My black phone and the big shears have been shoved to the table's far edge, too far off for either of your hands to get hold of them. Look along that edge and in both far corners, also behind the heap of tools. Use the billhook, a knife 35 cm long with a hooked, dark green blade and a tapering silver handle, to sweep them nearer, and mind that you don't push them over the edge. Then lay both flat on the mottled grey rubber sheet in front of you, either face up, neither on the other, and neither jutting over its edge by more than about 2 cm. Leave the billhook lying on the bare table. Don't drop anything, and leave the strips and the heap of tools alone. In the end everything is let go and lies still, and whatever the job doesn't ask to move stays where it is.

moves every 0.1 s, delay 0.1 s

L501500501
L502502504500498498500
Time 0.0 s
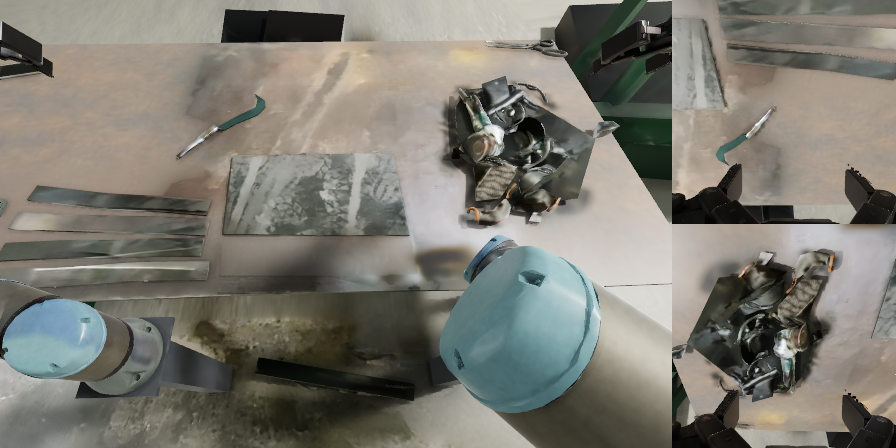C560 R618586377500588548400501496087 L371585374499588547400499500087

L504504510500495496500
L507506516500493494500
L509508520500491493500
L511510524501489491500
L513513529501486489500
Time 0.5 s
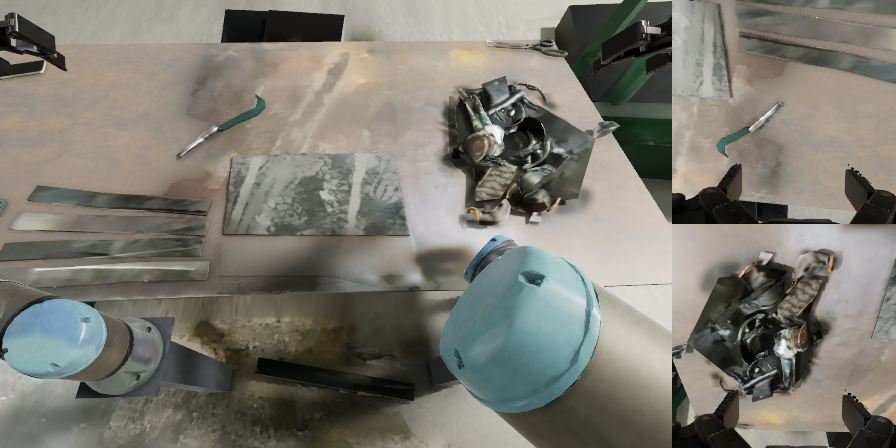C560 R618586377500588548400501496087 L374587380501588547401507490087

L515516533500484487500
L516519535499483486500
L516521537499481485500
L517524539499480484500
L517527541499478482500
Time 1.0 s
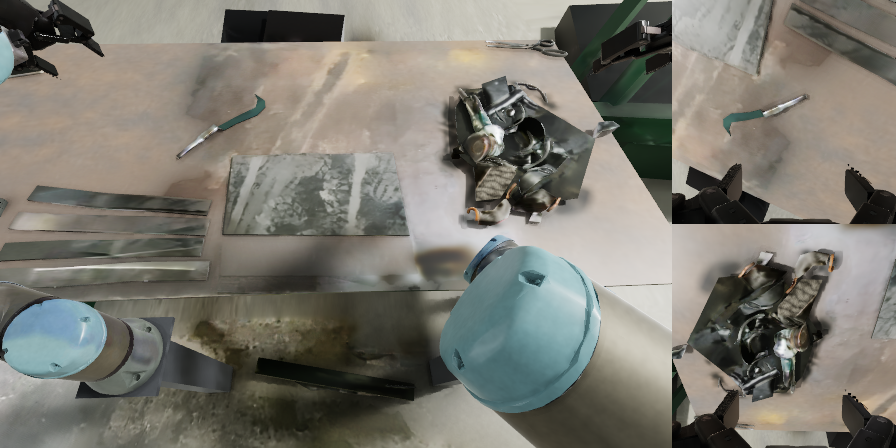C560 R618586377500588548400501496087 L381595395507587548410527465087

L517531542499478481500
L516533542498477480500
L516536541497477480500
L516538539496476479500
L515541538496475479500
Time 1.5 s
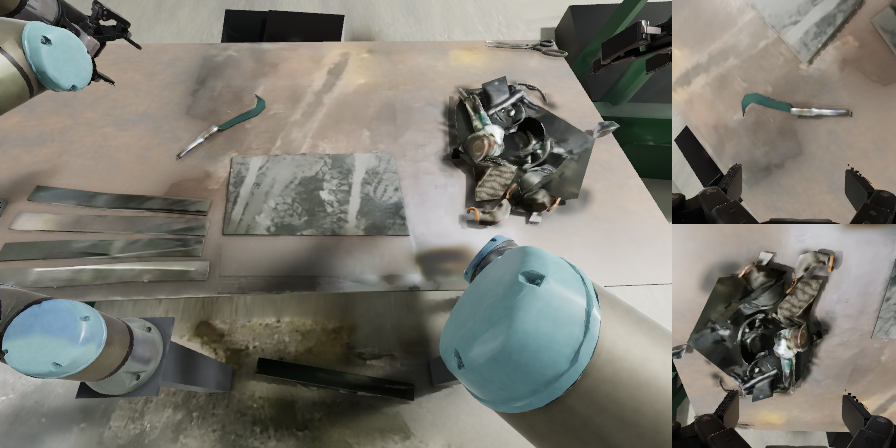C560 R618586377500588548400501496087 L389610414516585550441549436087

L514543536496475478500
L513545534495475478500
L512546531495476478500
L511546528494476478500
L510547525494477478500
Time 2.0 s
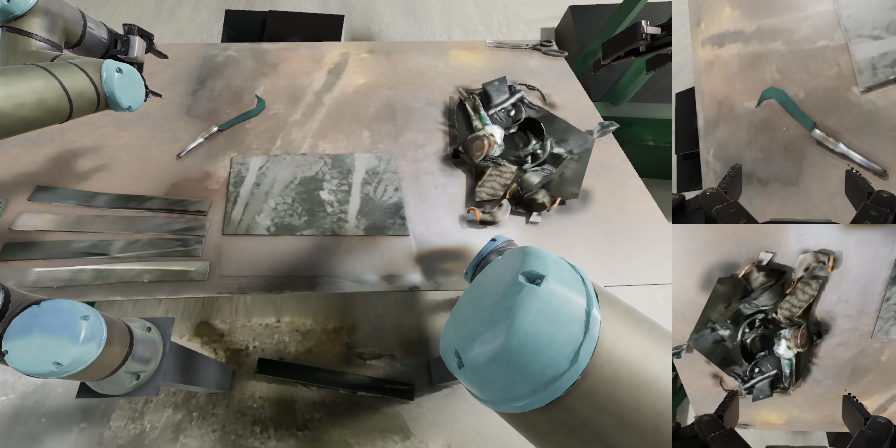C560 R618586377500588548400501496087 L395630430525582552489556418087

L509547522493477478500
L507547518493478479500
L506546515492479480500
L505544512492480480500
L505542509492481481500
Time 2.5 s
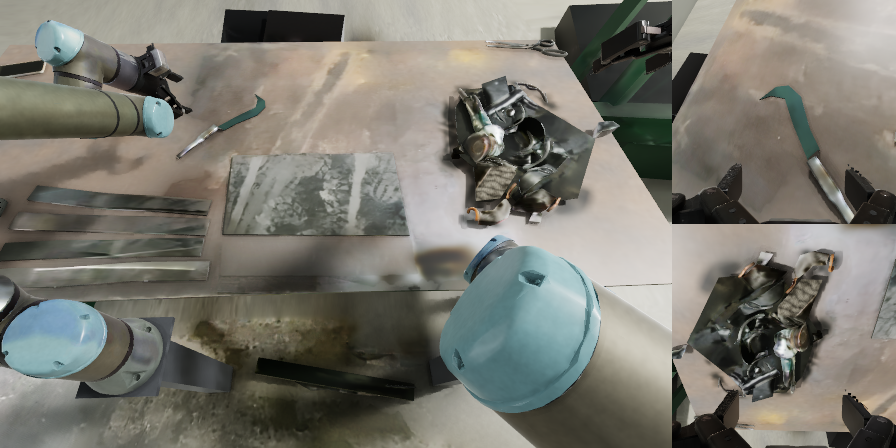C560 R618586377500588548400501496087 L399653439534577553539540417087

L504540506493482482500
L504538504493484483500
L503535502493485484500
L502532501494487485500
L501528499494488487500
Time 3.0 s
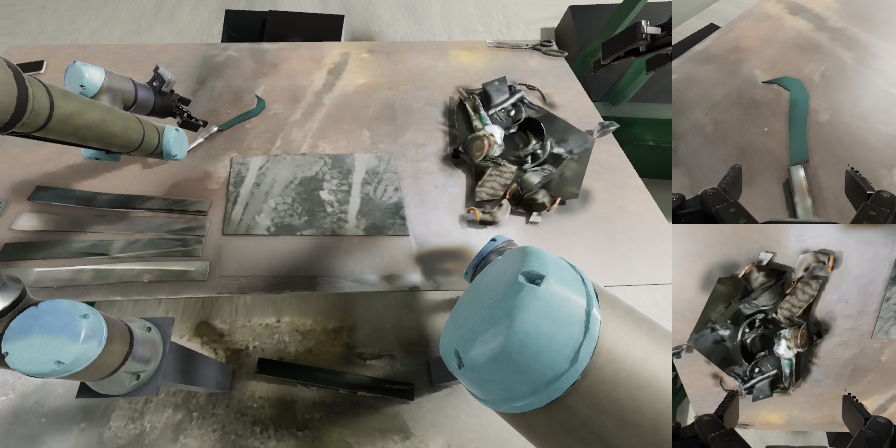C560 R618586377500588548400501496087 L401668441540574554565519427087

L501525499495490489500
L501520498495491491500
L501517499496493492500
L500512498497495494500
L500507499499497496500
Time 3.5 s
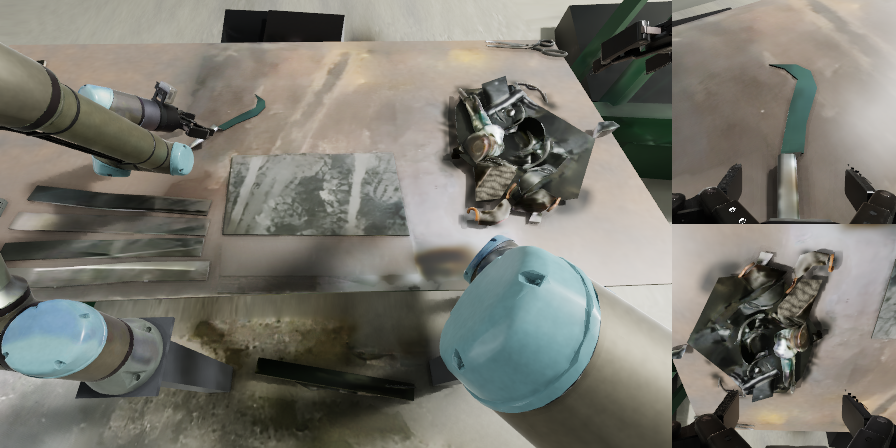C560 R618586377500588548400501496087 L401678440544571555578501437087

L500502500
hold
hold
hold
hold
L500502500500500500464
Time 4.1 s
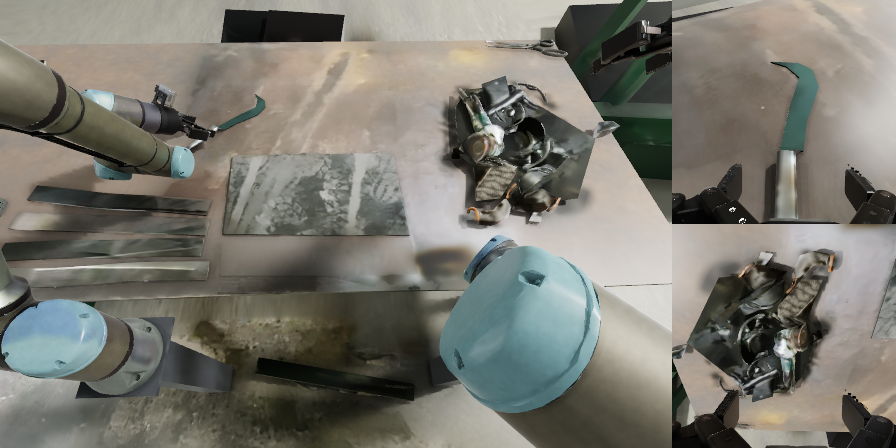C560 R618586377500588548400501496087 L401679440544571555578500438087

L499502500500500500464
L499502501500500500466
L499502501500500500483
L500503501
L499503501
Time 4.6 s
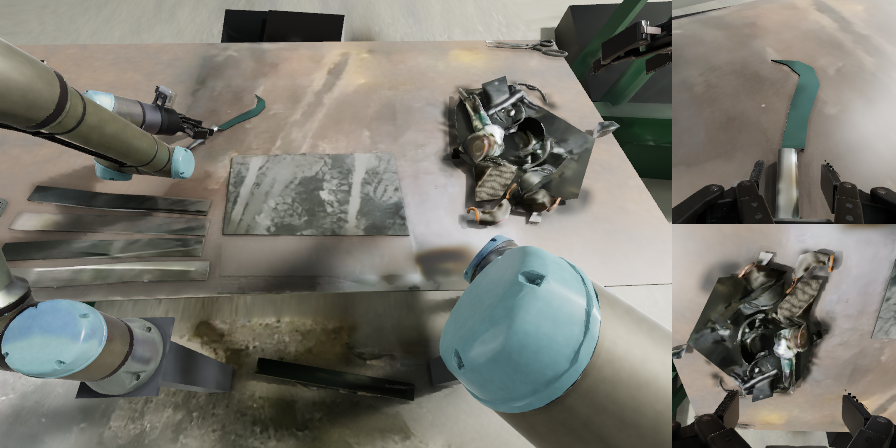C560 R618586377500588548400501496087 L401680440544571555578500438051

L499502501
L499501501
L500501501
L500502501
L500502502
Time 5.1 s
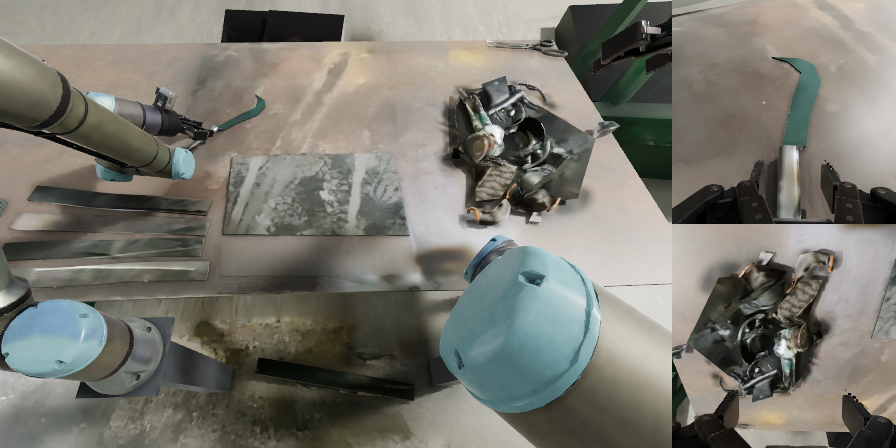C560 R618586377500588548400501496087 L401681441544571555578500438051

L499502502
L499502502
L499502501
L500502501
L499502501
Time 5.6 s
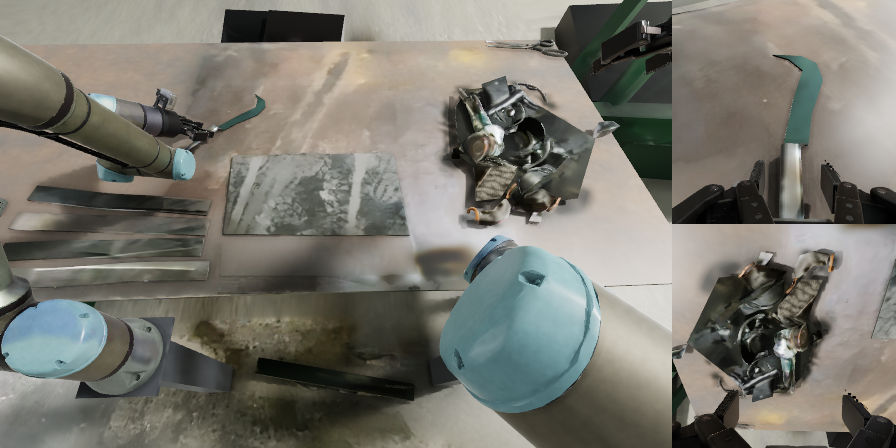C560 R618586377500588548400501496087 L400682441544571555578500438051

L499502501
L499502501
L500502501500500500488
L500502501500500500488
L500502501500500500489
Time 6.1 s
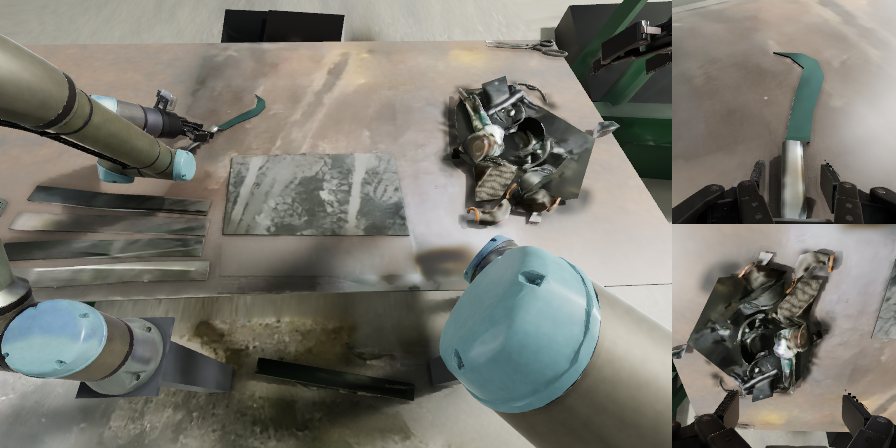C560 R618586377500588548400501496087 L400683441544571555578500438045

L500502501
L500502501
L500502500
L500502500
L500502500
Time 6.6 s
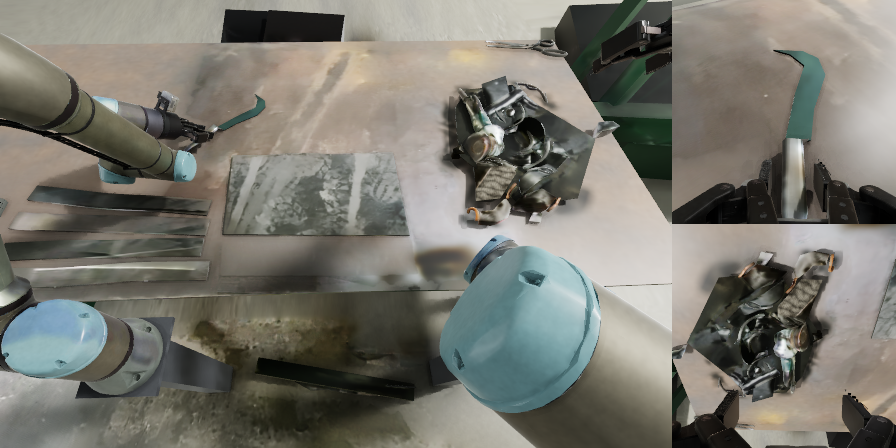C560 R618586377500588548400501496087 L400684441544571555578500438039

L500503500
L500503500
L500502500
L500502501
L500502501
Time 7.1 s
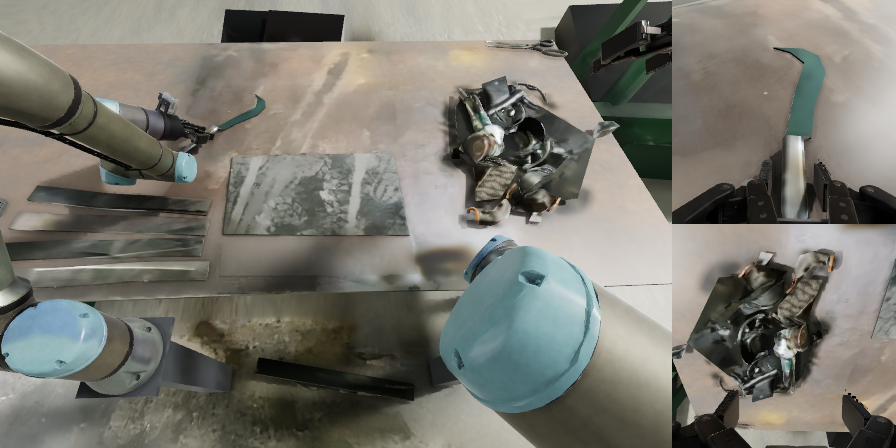C560 R618586377500588548400501496087 L400686441544571555578500438039

L500503501
L500502500
L500503500
L500500500
hold
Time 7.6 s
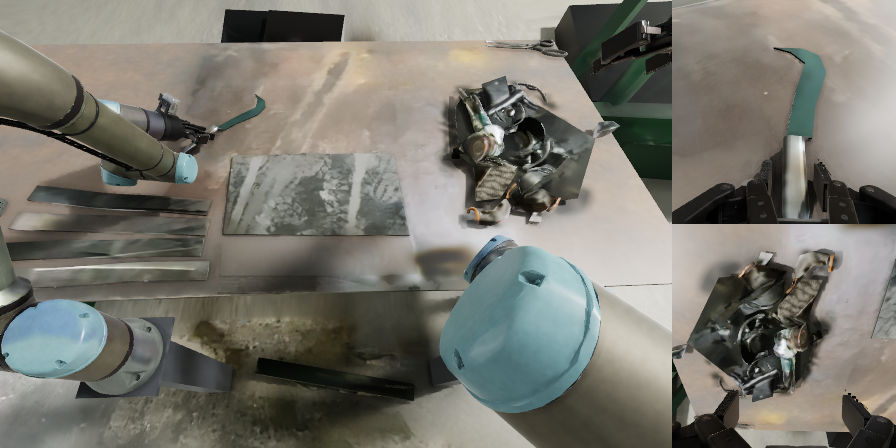C560 R618586377500588548400501496087 L400686442544570555578500438039

L500499499
L500498500
hold
L500496500
L500494501
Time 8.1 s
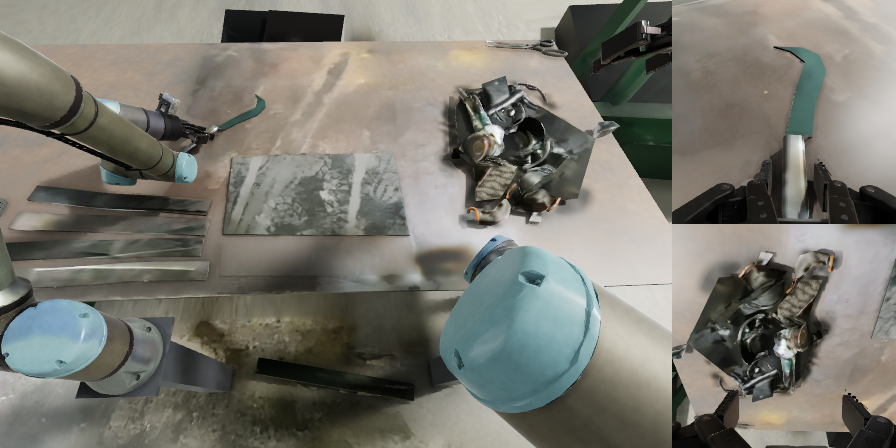C560 R618586377500588548400501496087 L400686441544571555578499438039

L500495501501500500460
L500497500501500500460
L500498501501500500462
L500500500500500500479
L500500500500500500479
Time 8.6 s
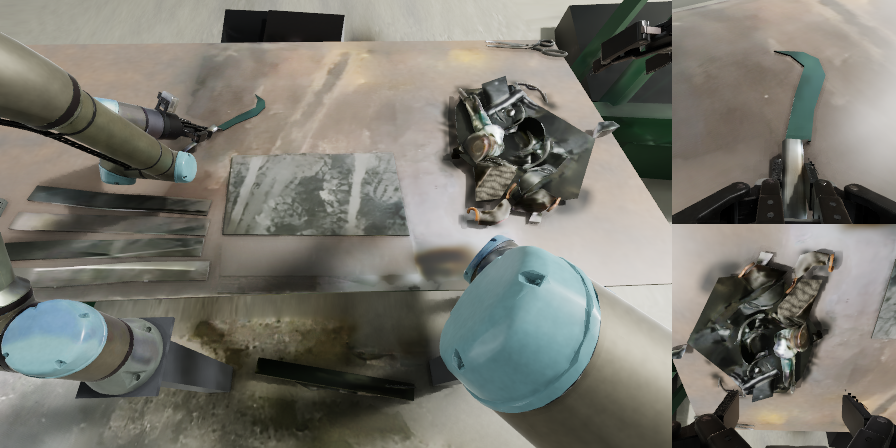C560 R618586377500588548400501496087 L400685442544570556578500438021

L500500500500500500479
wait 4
L500484500
L500468500
L500453500
L500453500
L500469500
L500486501
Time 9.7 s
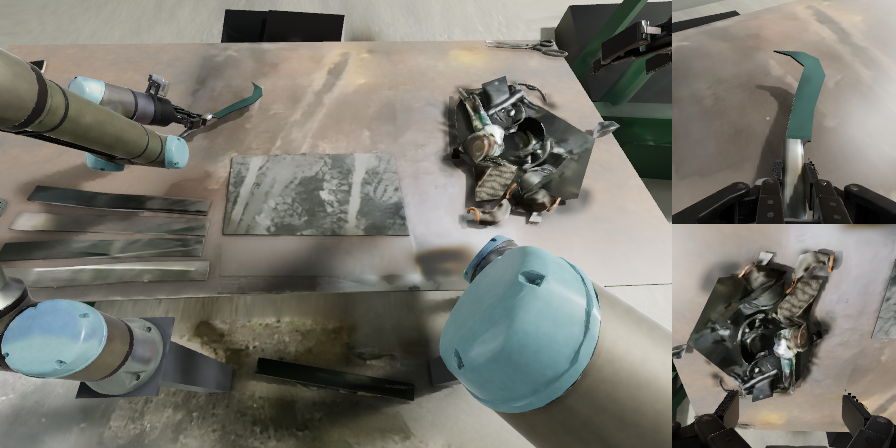C560 R618586377500588548400501496087 L400670441544571555578500438021

L500498501
L500498501
L500498501
L500498501
L500498501
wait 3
L499499503
L494500511499497499490
L486501523497493499490
L476503535496489498490
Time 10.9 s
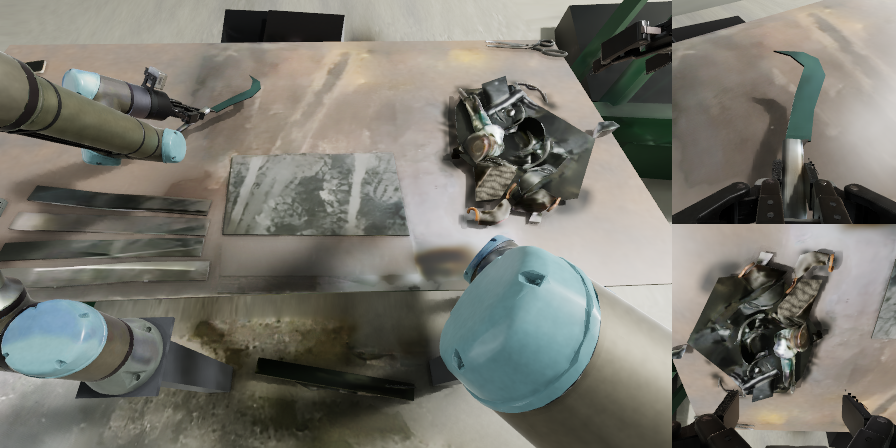C560 R618586377500588548400501496087 L399668444544570556580499439021

L467502545495486497490
L457502554494483496490
L449502559493480495490
L440502563494478495490
L431502563494476495490
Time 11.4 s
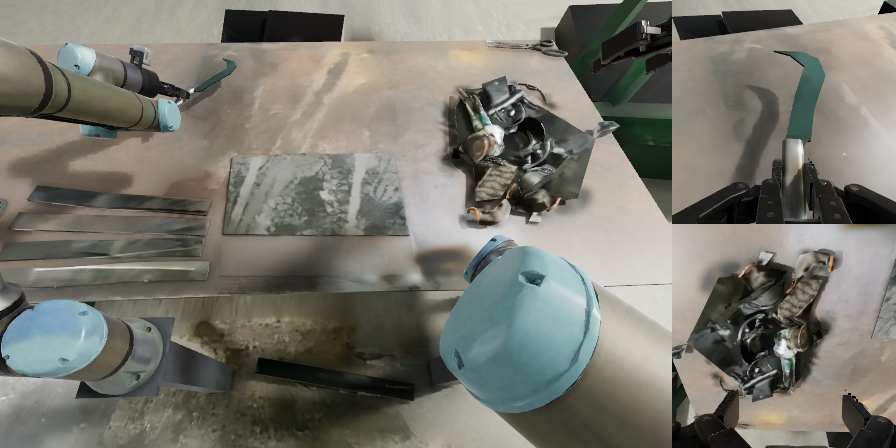C560 R618586377500588548400501496087 L381667467533573560592490462021

L422501563493475494490
L415499560493473493490
L409498555494472493490
L404498548495471493490
L400498540495471493490
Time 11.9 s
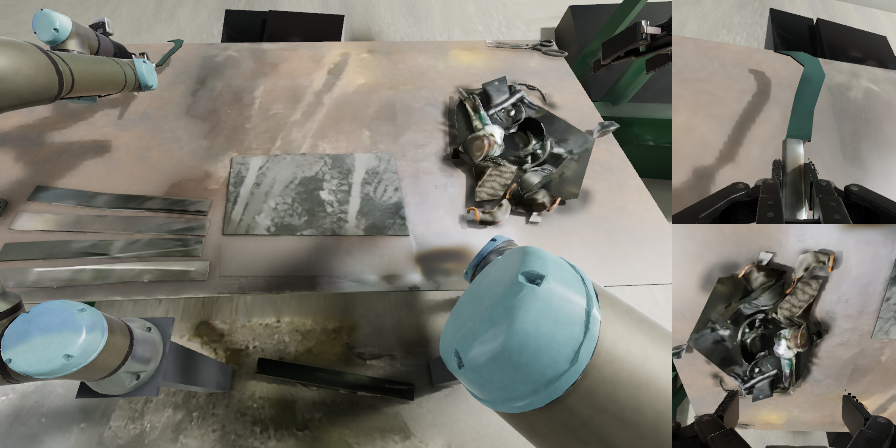C560 R618586377500588548400501496087 L344666495514576563598479503021

L399497532496471492490
L400497523496472493490
L402498514497473493490
L407497506497474494490
L413497499498475494490
